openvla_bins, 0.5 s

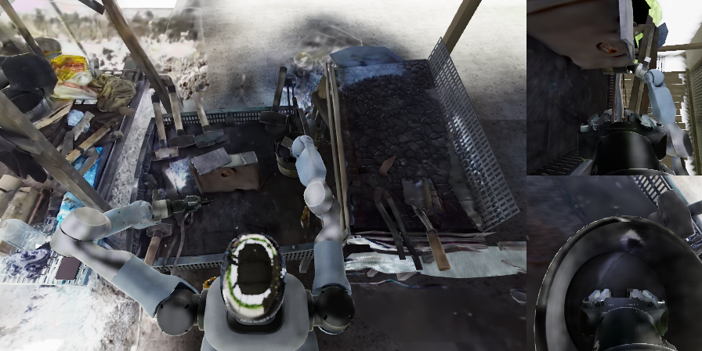R 145 -101 1588, -10 9 99, 50 -85 13, 25. L -223 109 1270, 91 -13 39, 25 -58 -77, 26. Camera 1816, 0 -56 -83

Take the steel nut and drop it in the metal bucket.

128 124 119 128 128 128 64 128 128 128 128 128 128 65
